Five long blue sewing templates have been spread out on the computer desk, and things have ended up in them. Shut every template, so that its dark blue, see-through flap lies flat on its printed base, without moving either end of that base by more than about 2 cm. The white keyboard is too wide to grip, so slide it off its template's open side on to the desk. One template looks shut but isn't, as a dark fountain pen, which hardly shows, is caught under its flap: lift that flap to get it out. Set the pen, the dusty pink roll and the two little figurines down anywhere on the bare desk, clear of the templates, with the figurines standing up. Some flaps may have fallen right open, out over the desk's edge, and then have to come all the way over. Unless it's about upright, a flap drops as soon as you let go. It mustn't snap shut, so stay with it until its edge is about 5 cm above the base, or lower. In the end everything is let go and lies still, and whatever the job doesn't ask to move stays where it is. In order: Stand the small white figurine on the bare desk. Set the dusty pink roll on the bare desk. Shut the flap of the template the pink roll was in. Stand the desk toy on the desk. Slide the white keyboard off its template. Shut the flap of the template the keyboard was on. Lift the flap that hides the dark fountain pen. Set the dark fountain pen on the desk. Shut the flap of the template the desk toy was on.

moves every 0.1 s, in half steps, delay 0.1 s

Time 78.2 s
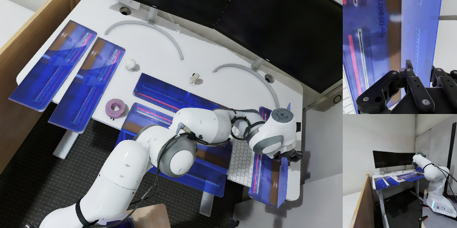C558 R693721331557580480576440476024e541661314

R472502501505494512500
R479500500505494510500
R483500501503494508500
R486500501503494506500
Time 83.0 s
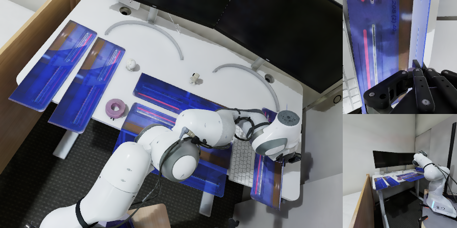C558 R692721330554583483579444477004e542658311

R497500503
R497500503
R497500503
R497500503
R497500503
R497500503
R497498503
R496494502
R496494496
R494492492501498501496
R492494485500496500496
R491494481
R491498481
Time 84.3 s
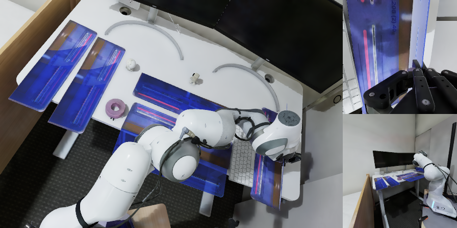C558 R692721330553583484580444477004e542658311

R491500481
R491500481
R491500481
R491500481
R491500481
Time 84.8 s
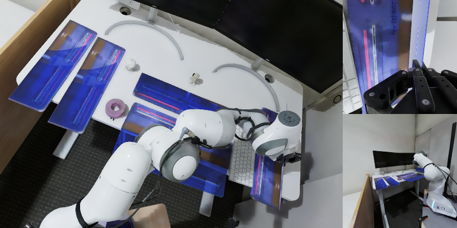C558 R692721330553583484580444477004e542658311

R492500482
R492500485
R494500489
R494498495
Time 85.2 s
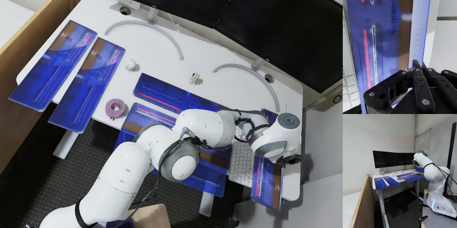C558 R691721328554583485580444478004e541657311

hold
hold
hold
hold
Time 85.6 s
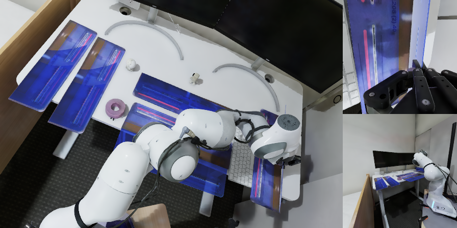C558 R691721327554583485580444478004e540656311

R503498503
hold
hold
hold
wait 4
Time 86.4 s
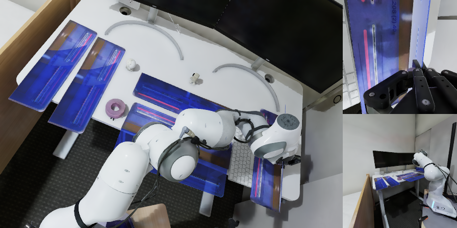C558 R691721328554583485580444479004e540656311

hold
hold
hold
hold
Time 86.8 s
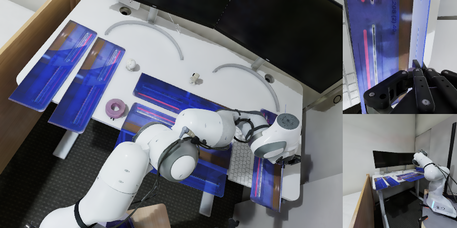C558 R691720328554583485580444478004e540656311

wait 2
R504500501
R507496504
R509498508
R512500511
R509504508
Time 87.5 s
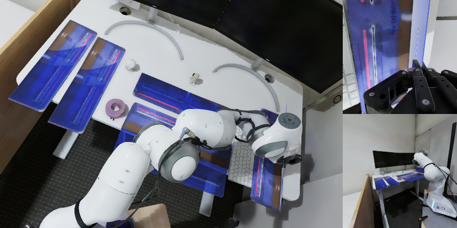C558 R691720329554583485580444478004e541656310

R509508505
R506508503500498500525
R504508501500498500525
R503506500500498500523
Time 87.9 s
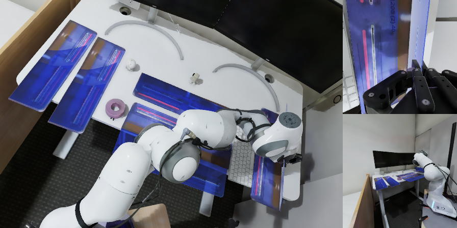C558 R692720329554583485580444478016e542657310

R500508500499498501513
R500510500
R497512500
R499510499
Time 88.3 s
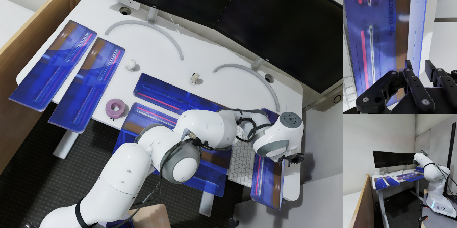C558 R692720329554583485580444478030e542657310

R499508499
R500506497
hold
hold
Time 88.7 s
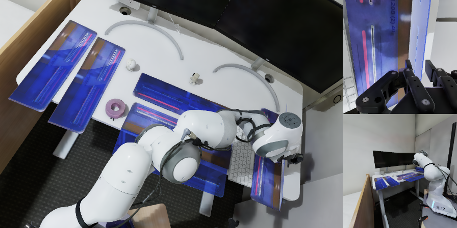C558 R692721329554583485580444478030e542657310

hold
R494506500497502492511
R492516500495506482511
R480528504495506482514
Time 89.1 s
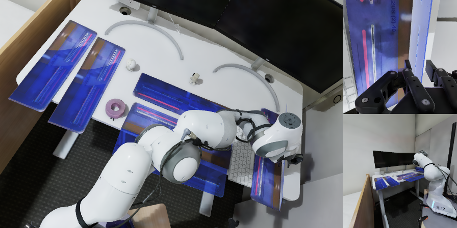C558 R692721329554583485580444479041e542658311

R470538503496506486505
R466540502498506490507
R470534497500506492500
R474530493500506492500
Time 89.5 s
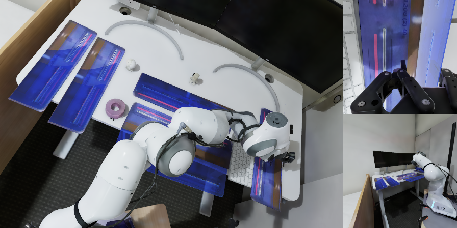C558 R688729332556581483578441480049e538659314

R477528493501506490500
R474524496502506491500
R469520499502506491500
R462510503502506491500
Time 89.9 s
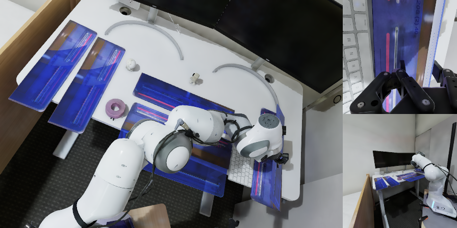C558 R685734332556581482578441480049e536660317

R458500505504504493500
R456492504504504493500
R456488501504504493500
R466486496505506494500
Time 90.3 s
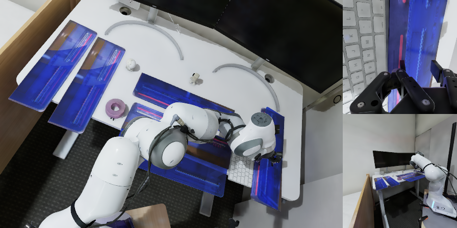C558 R681736334557580481578440481049e532660318

R474484493505506494500
R484484491505506494500
R488484489505504494500
R490484491505504494500
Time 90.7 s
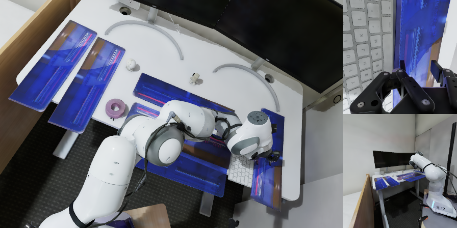C558 R679736334557580481577440481049e530659319

R488484492505504494500
R487486494507504495500
R488492495
R491496498
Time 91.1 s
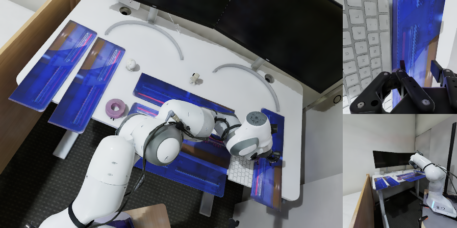C558 R678734334559579482576438478049e529658319

hold
hold
R504502501
R506502503
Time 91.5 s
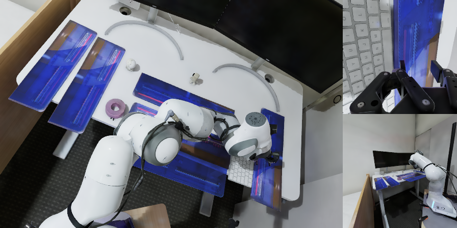C558 R677734333559579482575439477049e528656319

R506502503
R506502503
R506502503
R506502503
R506502503
R506502503
R502470504499498499500
R496438507499496499500
R453430531497478497500
R406436553497460497500
R361464571496444496500
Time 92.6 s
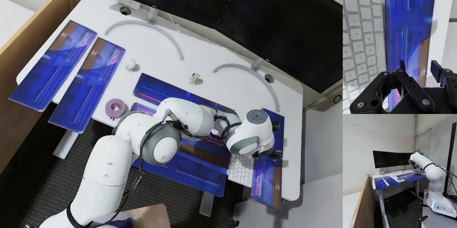C558 R676725338563576486574435482049e523652318

R328492574494436497500
R312512571493432499500
R307522568494430500500
R308524569494428500500
